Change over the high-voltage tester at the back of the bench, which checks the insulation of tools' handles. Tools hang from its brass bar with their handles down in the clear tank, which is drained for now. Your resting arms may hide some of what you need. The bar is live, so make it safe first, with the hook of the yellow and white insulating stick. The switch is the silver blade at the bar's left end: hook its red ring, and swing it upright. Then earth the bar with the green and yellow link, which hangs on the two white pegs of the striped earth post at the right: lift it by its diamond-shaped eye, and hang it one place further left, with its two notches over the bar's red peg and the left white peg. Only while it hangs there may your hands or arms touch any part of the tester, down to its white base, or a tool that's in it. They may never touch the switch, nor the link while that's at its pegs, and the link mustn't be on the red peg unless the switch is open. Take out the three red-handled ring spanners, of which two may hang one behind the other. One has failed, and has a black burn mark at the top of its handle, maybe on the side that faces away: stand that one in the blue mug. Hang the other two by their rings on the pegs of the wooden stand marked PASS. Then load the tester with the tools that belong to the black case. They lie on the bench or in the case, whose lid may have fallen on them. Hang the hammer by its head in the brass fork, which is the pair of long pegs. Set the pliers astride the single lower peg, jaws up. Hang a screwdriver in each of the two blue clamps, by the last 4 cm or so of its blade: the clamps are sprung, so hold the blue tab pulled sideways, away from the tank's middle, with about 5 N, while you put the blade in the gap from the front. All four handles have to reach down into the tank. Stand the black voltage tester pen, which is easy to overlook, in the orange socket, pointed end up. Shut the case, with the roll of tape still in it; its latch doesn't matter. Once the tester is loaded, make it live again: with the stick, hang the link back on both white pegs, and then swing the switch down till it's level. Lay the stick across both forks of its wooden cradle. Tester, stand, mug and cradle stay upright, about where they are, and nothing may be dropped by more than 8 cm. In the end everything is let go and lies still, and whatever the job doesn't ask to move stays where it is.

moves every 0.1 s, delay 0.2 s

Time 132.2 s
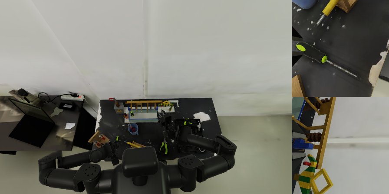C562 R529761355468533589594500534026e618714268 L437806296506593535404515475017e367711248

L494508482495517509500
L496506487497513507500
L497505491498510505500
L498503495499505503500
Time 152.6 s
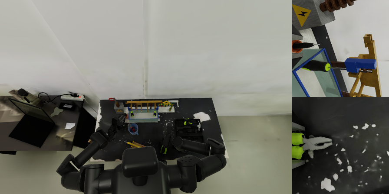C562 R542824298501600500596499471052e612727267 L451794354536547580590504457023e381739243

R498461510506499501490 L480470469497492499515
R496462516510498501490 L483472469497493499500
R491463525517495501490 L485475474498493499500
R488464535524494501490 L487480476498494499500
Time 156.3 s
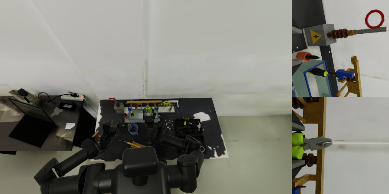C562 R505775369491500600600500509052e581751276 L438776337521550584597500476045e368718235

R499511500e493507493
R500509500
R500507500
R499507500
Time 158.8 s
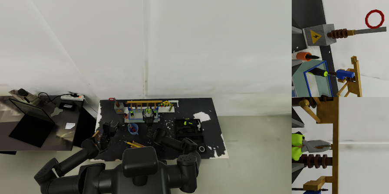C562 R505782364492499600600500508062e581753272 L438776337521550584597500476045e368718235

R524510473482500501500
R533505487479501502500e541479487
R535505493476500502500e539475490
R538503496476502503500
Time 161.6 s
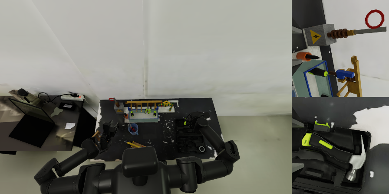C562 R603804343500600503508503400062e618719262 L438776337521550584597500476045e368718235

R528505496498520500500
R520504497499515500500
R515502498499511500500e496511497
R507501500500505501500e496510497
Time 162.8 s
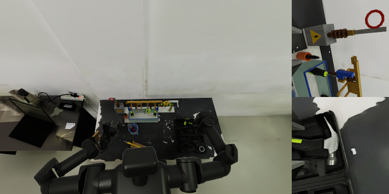C562 R616808341491600501479499402037e616724260 L438776337521550584597500476045e368718235

R511509497503499512500e489521498
R506510498503500512500
R507507499502500509500
R504505501501501505500
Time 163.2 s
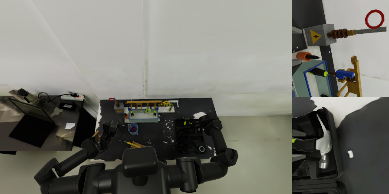C562 R620812340473596505481500402032e614728260 L438776337521550584597500476045e368718235

R502506501e491512504
R499507501e490514503
R499507502
R501504501
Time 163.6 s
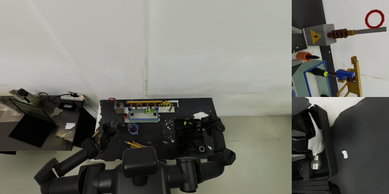C562 R621815340469595506481500402032e611732261 L438776337521550584597500476045e368718235

hold
hold
hold
hold
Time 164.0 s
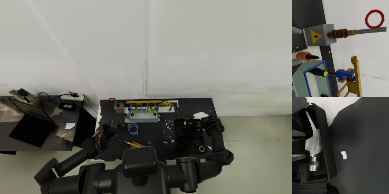C562 R621816340469595506480500402032e610733262 L438776337521550584597500476045e368718235

R499503500
R499506500
R499508500
R500507500
R499506500
R498505497
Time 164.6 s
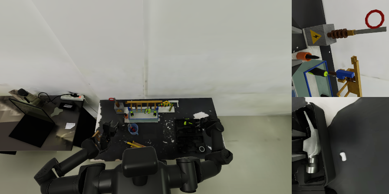C562 R621817341469595507481501402032e609734263 L438776337521550584597500476045e368718235

R496505494
R496505492e497507493
R495505491e496508493
R496505492
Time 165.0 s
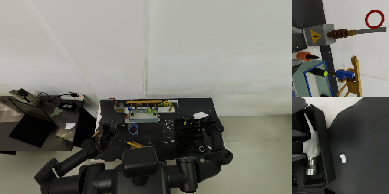C562 R621817341469595507481501402032e609735262 L438776337521550584597500476045e368718235

R498504495
R500501498
R500501498
R500501498
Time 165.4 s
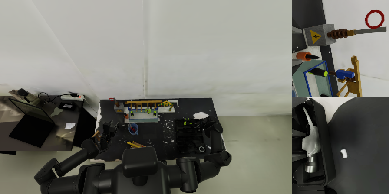C562 R620818339469595507481500402032e608736260 L438776337521550584597500476045e368718235

R500501498
R501501498
hold
R498502499500499494500
R496502501500498488500
R495501500500497492500
R495501501500498492500
R497501501500499489500
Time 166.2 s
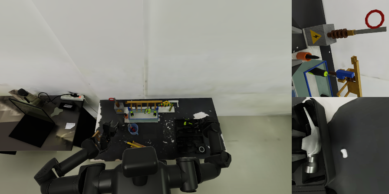C562 R618819339478597506483502402032e608737258 L438776337521550584597500476045e368718235

R493501501500498489500
R494502501500499489500
R495502501500499494500
R495501500e503496500
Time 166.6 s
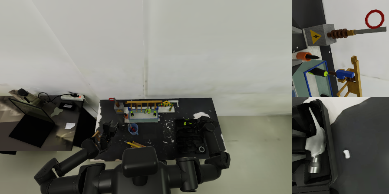C562 R618820339495600505484505401032e609737256 L438776337521550584597500476045e368718235

Re504495500
hold
hold
hold
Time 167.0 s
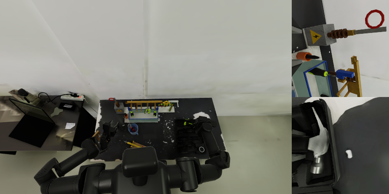C562 R617820339496600506485505401032e609737256 L438776337521550584597500476045e368718235

R500499501501500500469
R500499501501500500469
R501500500500500500474
R501500500500500500474
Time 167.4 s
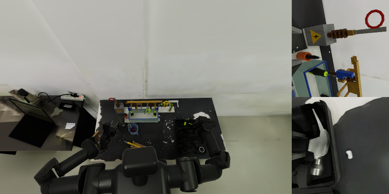C562 R617820340496600506485505401027e609736255 L438776337521550584597500476045e368718235

R501500500500500500474
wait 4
R500497500
R499494500
R499488501
R500483503
R501482503
R501484502
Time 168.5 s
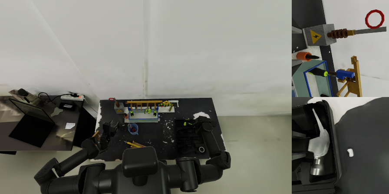C562 R616817339496600505485505401027e610735255 L438776337521550584597500476045e368718235

R501488502e508488500
R501490502e508488501
R501493502
R499497502
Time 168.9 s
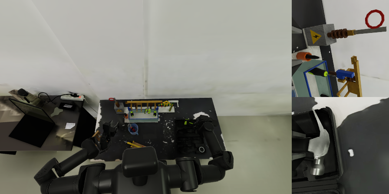C562 R617813339496600505485505401027e612732254 L438776337521550584597500476045e368718235

hold
R500498501
R500498501
R500498502
R500498502
R500498502
R500498502
R500498502
R500498502
R500498502
R500498502
R492485499504497500490
R483473496507492499490
R469471490511486498490
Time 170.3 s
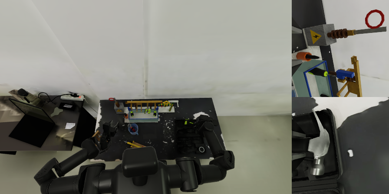C562 R614808340496599510488509401027e615729250 L438776337521550584597500476045e368718235

R458476486514482497490
R452479483515480496490
R453480483515480495490
R451481486515480494490
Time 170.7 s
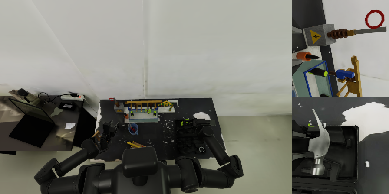C562 R600798337496596528510528404027e619723241 L438776337521550584597500476045e368718235

R450481489515481493490
R448482493515482492490
R448483497516483492490e496506492
R447486499515483491490e495511499
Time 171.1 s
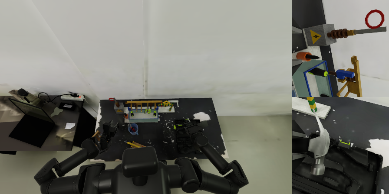C562 R581789334496587549539546420027e619721233 L438776337521550584597500476045e368718235

R448488500514485491490
R450488503514486491490
R452489503513487491490
R453488504513488490490
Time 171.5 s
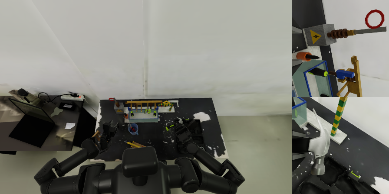C562 R562782335496575566562554443027e616726233 L438776337521550584597500476045e368718235

R452487505513488489490
R451487505513489488490
R451487506514489488490
R450489507515490487490
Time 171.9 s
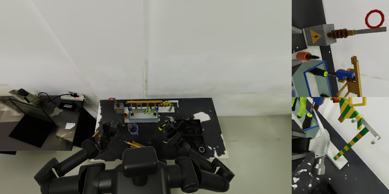C562 R544777337496561579579550466027e609737236 L438776337521550584597500476045e368718235

R450489508515490485490e465534508
R448490510514491485490e462532511
R450490513515492485490
R450492516515493484490
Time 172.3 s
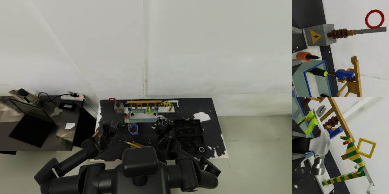C562 R524772340495542590592536488027e596750240 L438776337521550584597500476045e368718235

R450494517515494483490
R451495520515495483490
R451496521515496483490
R454498520514497483490e459512524
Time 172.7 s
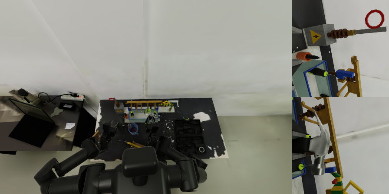C562 R505769347495522597599513502027e582758249 L438776337521550584597500476045e368718235

R456500519513497484490e461509522
R469512514509498489490
R479522510506499493490
R490528504502500497490
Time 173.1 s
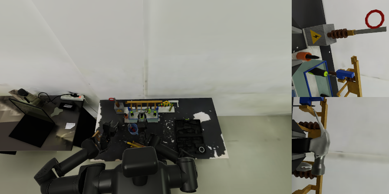C562 R490770355495504600599491506027e569762257 L438776337521550584597500476045e368718235

R494529501
R497523500
R497518498
R497508498
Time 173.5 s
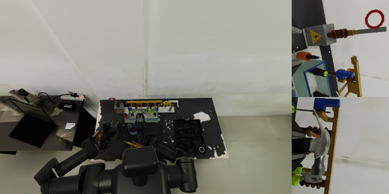C562 R488781357495503600599489505027e564763258 L438776337521550584597500476045e368718235

R497503498
R497499498
R497499498
R497499498
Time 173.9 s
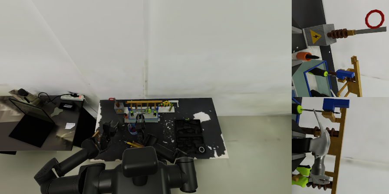C562 R488783357495503600599488505027e562763258 L438776337521550584597500476045e368718235

R497499498
R497499498
R497499498
R498499499
R499499499
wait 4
R499501504500500499490
R499501509500500498490
R500500514
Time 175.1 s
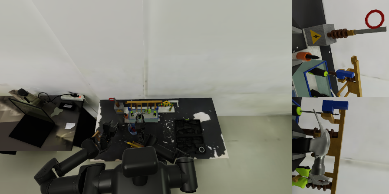C562 R487783356495503600599489505027e562763259 L438776337521550584597500476045e368718235

R501499516500501498490
R502499515
R502500513e500496514
R502502511500500498490e502496514
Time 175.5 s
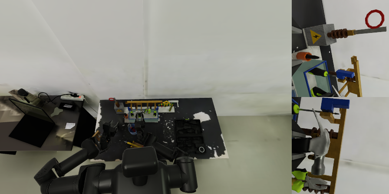C562 R486782361495503600599486505027e561763261 L438776337521550584597500476045e368718235

R502503510
R502503507
R501504504500500497490
R501505503500500495490
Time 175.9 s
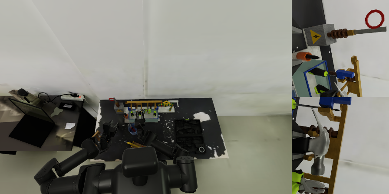C562 R487784364495503600599484505027e561762265 L438776337521550584597500476045e368718235

R501505502500500495490
R501503501500500497490e503497508
R501503501e503497507
R501503501
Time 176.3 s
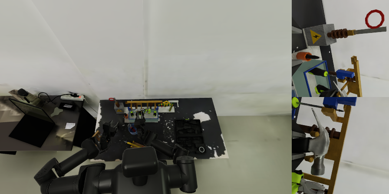C562 R487784365495503600598479505027e561761266 L438776337521550584597500476045e368718235

R501503501
R501503500
R501503500
R501503500
R501503500
R501503501
R501502500
R501502500
R501502500
R501502501
R501502501499501499514
R501502500499501500512
R501502500500500500510
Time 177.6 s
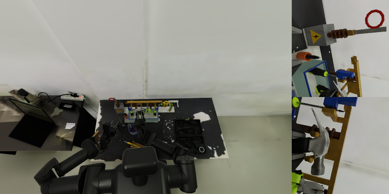C562 R487785365495503600597478505032e561761267 L438776337521550584597500476045e368718235

hold
hold
hold
hold
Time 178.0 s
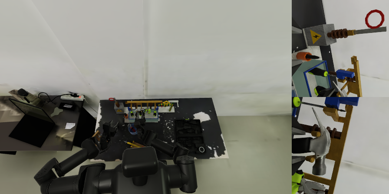C562 R487785365495503600598479505037e562761266 L438776337521550584597500476045e368718235

R502500477
R503499455
R512505455497500509500
R521507467497500519500
R531509479497502523500
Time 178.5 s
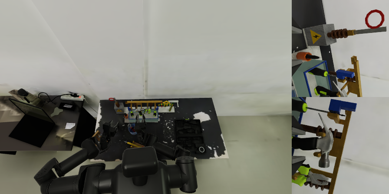C562 R489785353495503600599484506037e567762261 L438776337521550584597500476045e368718235

R534510483496502524500
R536510486495503525500
R536510487494503525500e514498470
R535509489493503524500e513497471
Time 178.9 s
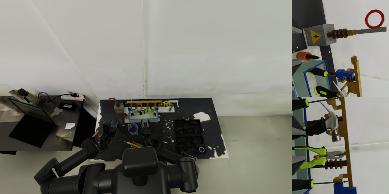C562 R502788346495507600598520503037e574762250 L438776337521550584597500476045e368718235

R538510490492504524500
R537509493492505524500
R536508495491505523500
R536507498490506522500
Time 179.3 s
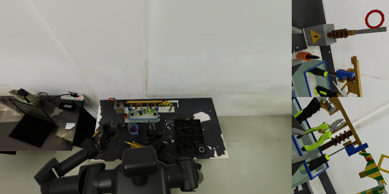C562 R516792342495517598585553495037e581760242 L438776337521550584597500476045e368718235

R537507500489506521500
R537506501488507521500
R537505502487507520500e521486488
R536505502486508519500e520486490
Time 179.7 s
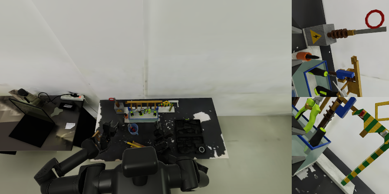C562 R533797342496535593559576474037e590754237 L438776337521550584597500476045e368718235

R538506502484510517500
R537505503483510515500
R536504504482509514500
R536503505481509511500
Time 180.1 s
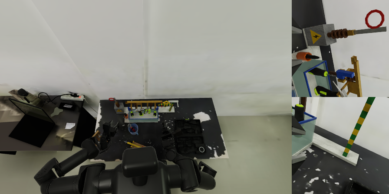C562 R546801342497555584537578450037e598749236 L438776337521550584597500476045e368718235

R536502507480509509500
R534502511479509507500
R535501515480509506500e504497519
R535501519479508504500e500500525
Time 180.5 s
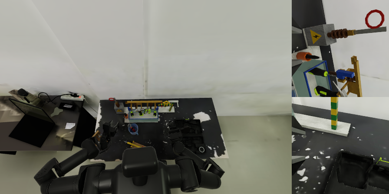C562 R560805343497579562519561423037e604744241 L438776337521550584597500476045e368718235

R535503519478508503500
R533500523478507502500
R533502523477506501500
R528501523480504500500
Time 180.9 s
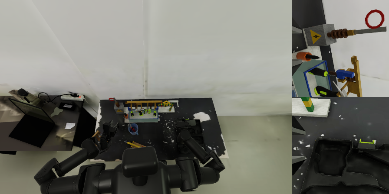C562 R573808347499595531507531405037e604743253 L438776337521550584597500476045e368718235

R524501520482503500500
R517501515486502500500
R512500512491502500500
R504500506495501500500e501490516
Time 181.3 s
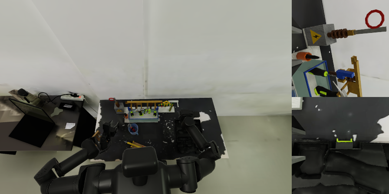C562 R584810354501600504503504400037e601740268 L438776337521550584597500476045e368718235

R500499503e504491508
R502498502
hold
hold
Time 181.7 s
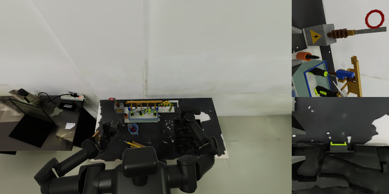C562 R585810356501600500502500400037e600738274 L438776337521550584597500476045e368718235

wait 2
R499509500
R500516500
R498518499
R499513499
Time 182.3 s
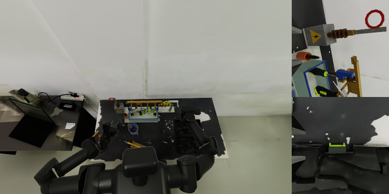C562 R585813356501600500501500400037e600738274 L438776337521550584597500476045e368718235

R499510500e502495504
R499509500e504493505
R502507500
R500504500
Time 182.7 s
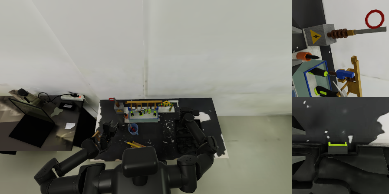C562 R585817356500600500502500400037e599739275 L438776337521550584597500476045e368718235

R499504500
R498506501
R498508500
R498506500e502496503
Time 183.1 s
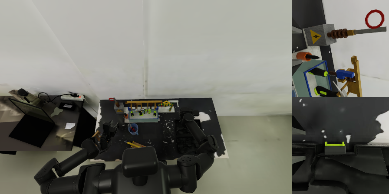C562 R585819356501600500501500400037e599738276 L438776337521550584597500476045e368718235

R499502500e503495502
R502499500
hold
hold
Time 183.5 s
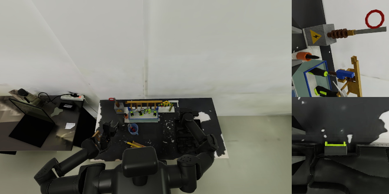C562 R585821356500600500502500400037e599737277 L438776337521550584597500476045e368718235

hold
R500500500500500500463
R500500500500500500463
R500500500500500500475
R500500500500500500495
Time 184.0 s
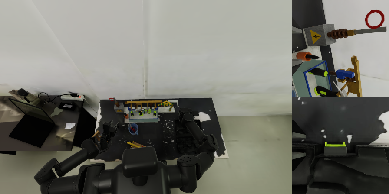C562 R585821356501600500502500400006e599737276 L438776337521550584597500476045e368718235

R500500500500500500495
R500500500500500500495
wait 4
R500493500505500500495
R500487500511500500495
R501482499514500500495
R500481497514500501495
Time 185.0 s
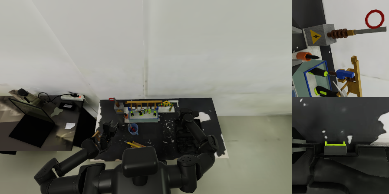C562 R585818356501600507502507400007e602736273 L438776337521550584597500476045e368718235

R500479495516500501495
R500477493518499500495
R499477490518499500495
R499478488518500500495
